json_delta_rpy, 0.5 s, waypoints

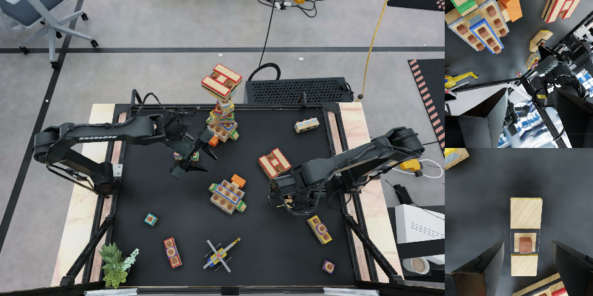R -51 -237 57, 0 1 -100, 1 100 1, 46. L 11 59 213, -31 -75 -59, 61 -63 47, 44. Camera -295 17 1010, 41 0 -91, 0 -100 0

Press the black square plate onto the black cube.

{"right": {"position": {"x": 3.8, "y": 1.6, "z": 8.7}, "rotation": {"roll": -0.3, "pitch": -0.5, "yaw": -2.0}, "grip": 0.58}, "left": {"position": {"x": 0.1, "y": 0.0, "z": 0.0}, "rotation": {"roll": 0.1, "pitch": 0.0, "yaw": 0.1}, "grip": 0.57}}
